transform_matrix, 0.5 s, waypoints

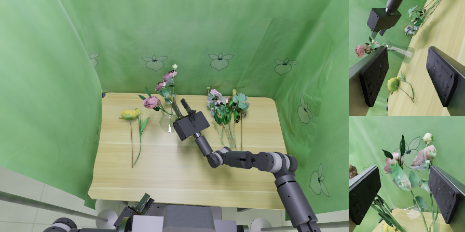R 583 34 242, 81 54 21, 57 -69 -44, 51. L 173 140 126, 88 -47 -7, -26 -36 -90, 39. Camera 39 35 1246, 43 1 -90, 5 -100 1
right matrix: 0.096 0.574 0.813 0.583 -0.479 -0.689 0.544 0.034 0.873 -0.442 0.209 0.242; gripper: 0.051
left matrix: -0.394 -0.260 0.882 0.173 -0.809 -0.357 -0.467 0.140 0.436 -0.897 -0.069 0.126; gripper: 0.039

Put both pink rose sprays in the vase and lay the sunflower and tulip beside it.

right matrix: 0.092 0.571 0.816 0.577 -0.477 -0.694 0.539 0.028 0.874 -0.438 0.209 0.245; gripper: 0.052
left matrix: -0.394 -0.259 0.882 0.174 -0.810 -0.356 -0.467 0.140 0.434 -0.898 -0.069 0.125
